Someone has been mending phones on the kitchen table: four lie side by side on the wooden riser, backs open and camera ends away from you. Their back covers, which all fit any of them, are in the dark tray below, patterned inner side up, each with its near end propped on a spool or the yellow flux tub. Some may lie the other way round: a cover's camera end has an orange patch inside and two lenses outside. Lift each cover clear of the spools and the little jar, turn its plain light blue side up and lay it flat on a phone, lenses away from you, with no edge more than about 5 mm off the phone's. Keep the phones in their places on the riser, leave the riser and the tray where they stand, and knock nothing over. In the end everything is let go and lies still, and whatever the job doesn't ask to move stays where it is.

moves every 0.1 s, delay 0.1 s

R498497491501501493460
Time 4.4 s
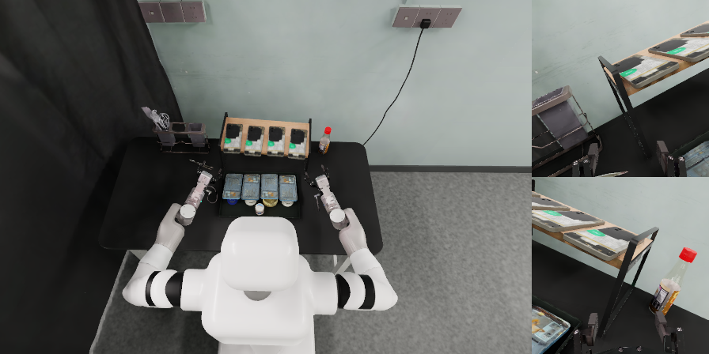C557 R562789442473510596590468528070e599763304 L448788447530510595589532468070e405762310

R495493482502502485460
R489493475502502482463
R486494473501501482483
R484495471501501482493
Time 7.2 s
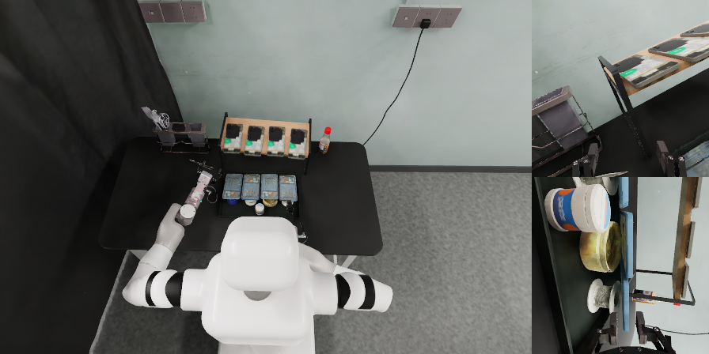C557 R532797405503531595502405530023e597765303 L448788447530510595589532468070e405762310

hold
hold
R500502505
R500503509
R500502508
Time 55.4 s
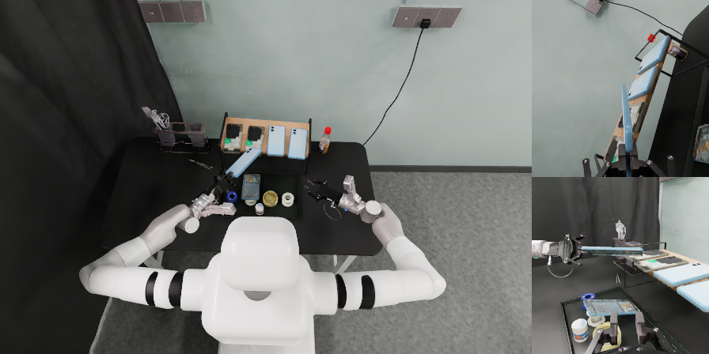C557 R548765410413501549549501587022e623734306 L473763423557500582536590475005e383738314

R509499505501507500500 L499500517507487511496
R509498506501507500500 L499499519507487511496
R509499506500507500500 L498501521506486512496
R510498506500507500500 L497503522505485512496
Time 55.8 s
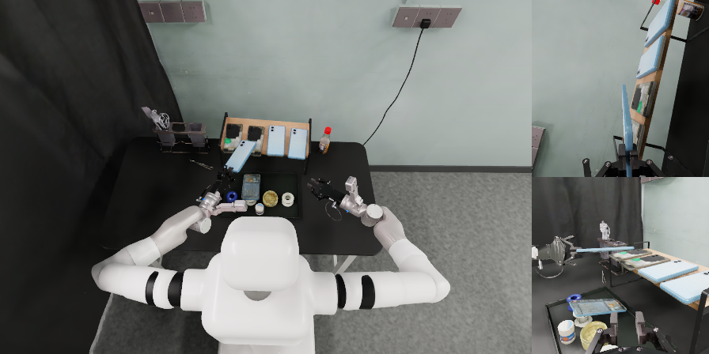C557 R552765412418501557557500582022e624732304 L472764429542500591525596488005e388744318

R509498506500507500500 L498504525504486512496
R509498506500507500500 L498505528503486512496
R507498505500507501500 L497505530503486510496
R506499504501506501500 L499505527502488508496
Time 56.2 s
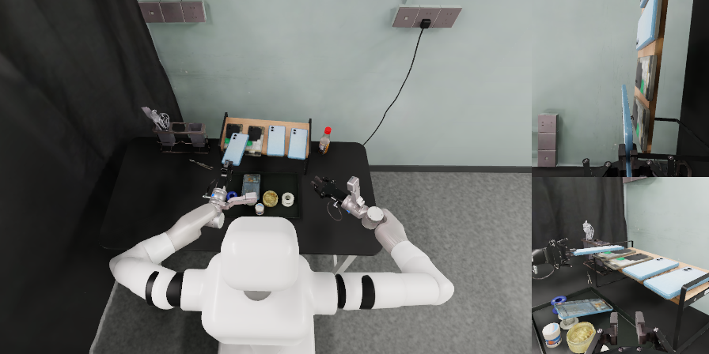C557 R556765414424501565565500576022e625730302 L471766439522501598510599497005e397750325

R504499503501504500500 L499505523501491506496
R503499502 L499502516501494504496
R503498502500502500500 L499502513501496503496
R503499503 L499502512501497502496
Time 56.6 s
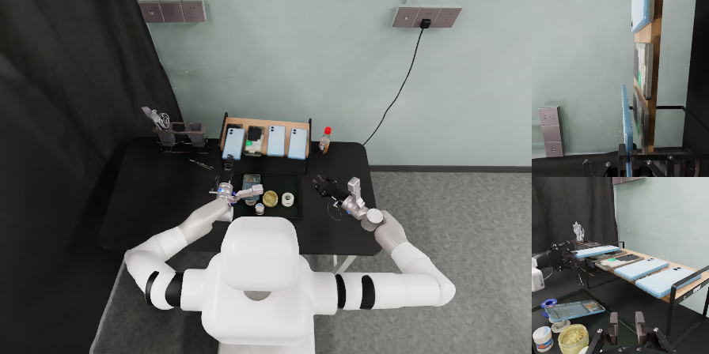C557 R557765415428500569569500572022e626730302 L471768447511500599503600499005e405753331

R503499502500502500500 L498502512501497501496
R502499502 L498501510501497501496
R502499502500502500500 L498500509500497501496
R502499502 L498499509500497501496
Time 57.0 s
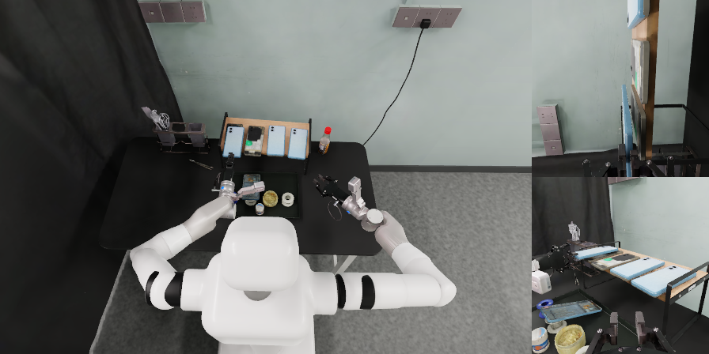C557 R559764416429501571571500571022e626729301 L471770450507500600501600500005e408754333

R502499501500502500500 L498500508
R502499501 L498501507501498501496
L498500505
L499498503
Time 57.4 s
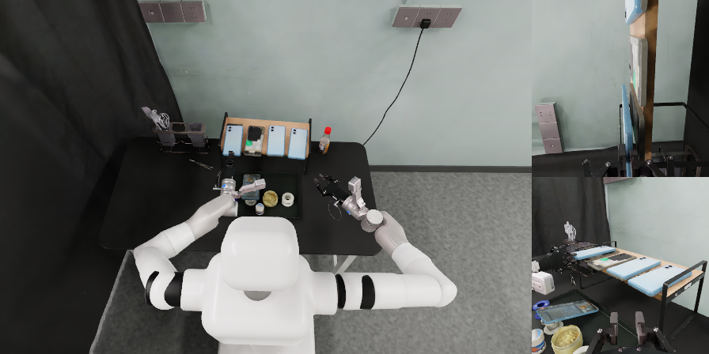C557 R559765417431501572572500569022e626729301 L471771453505500600500600499005e411754335

L498497502
L498497502
L498497501
L499498501
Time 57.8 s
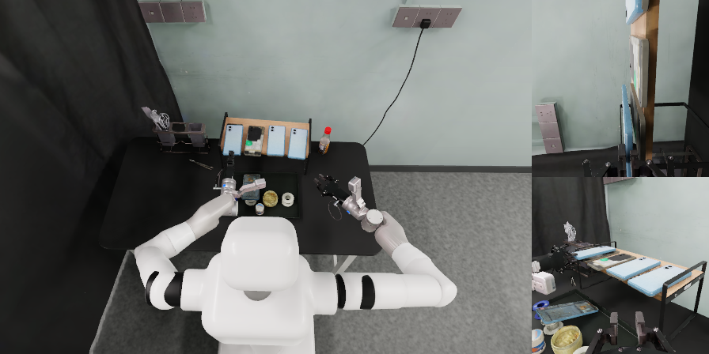C557 R559764417431501572572500569022e626729301 L471771453504500600500600500005e411754335

hold
hold
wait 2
L499503502
L498506503499500500496
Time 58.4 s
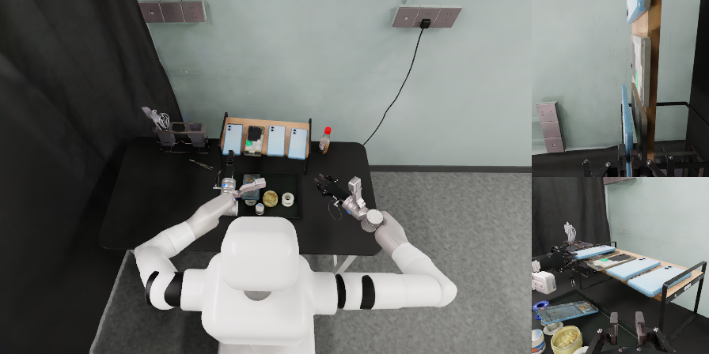C557 R559764417431501572572500569022e626729301 L471770453504500600500600500005e411754335

L499506503
L500506503
L500506503
L500504502
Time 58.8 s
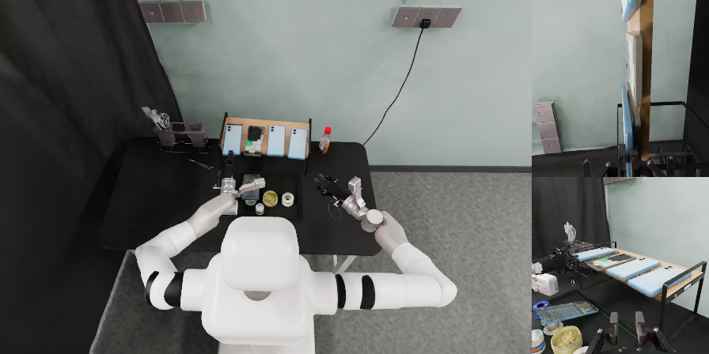C557 R559764417431501572572500569022e626729301 L470773455504500600500600500005e412755336

L500504501
L501504500
L500503500
L501502499
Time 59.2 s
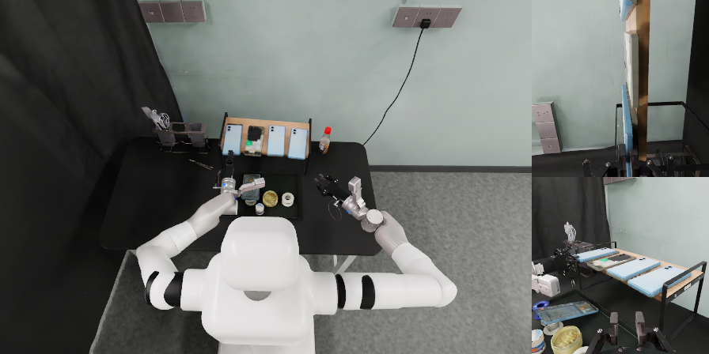C557 R559764417431501572572500569022e626729301 L470773455504500600500600500005e413755336

L501502499
L501502499
L501502499
hold
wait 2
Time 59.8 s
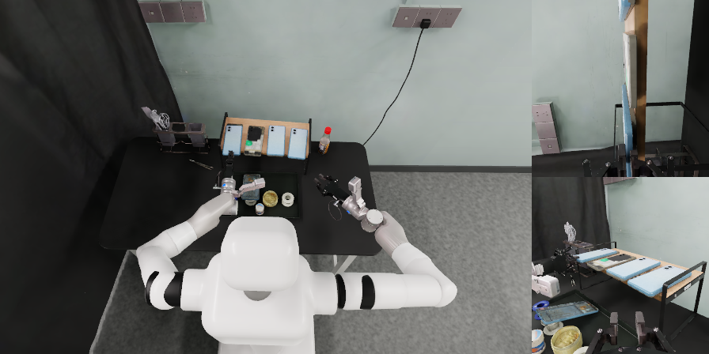C557 R559764417431501572572500569022e626729301 L470774455504501600500600499005e413755336

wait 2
L500500500500500500514
L500501500500500500508
L500500498500500500516
L499501496500500500509
L499499492500500500507
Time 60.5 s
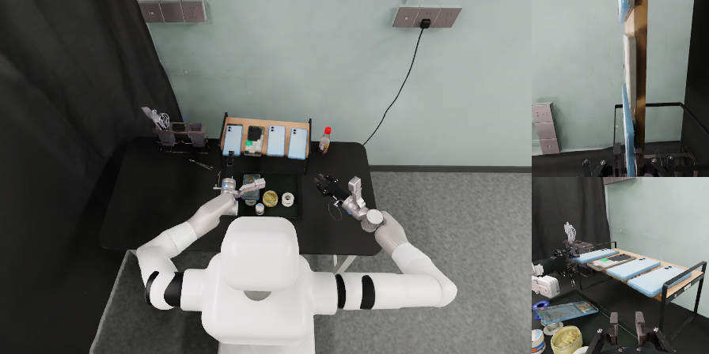C557 R559764417431501572572500569022e626729301 L471774454504500600500600500020e412755335

L499498488
L499497490
L500497492
L499495496
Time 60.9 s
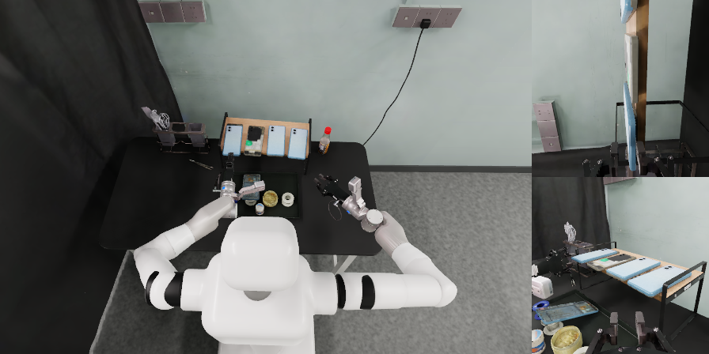C557 R559764417431501572572500569022e626729301 L470773451504500600500600500021e410755334

L500495499
L499496505
L499495508
L499497507
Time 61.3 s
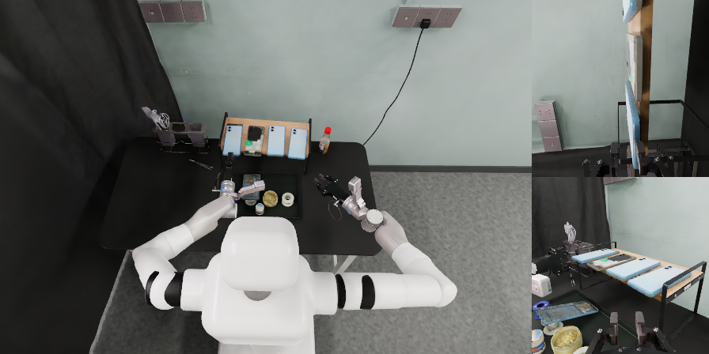C557 R559764417431501572572500569022e626729301 L470772451504501600500600499021e410755334

L500498507
L500499508
L499498508
L499498508
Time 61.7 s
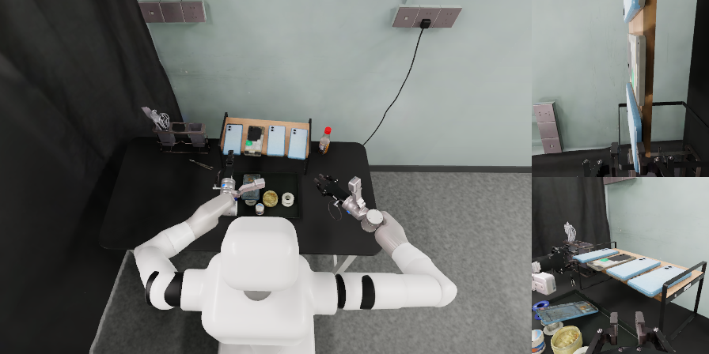C557 R559764417431501572572500569022e626729301 L470772454504501600500600499021e411754336

L499498508
L499498505
L499498503
hold
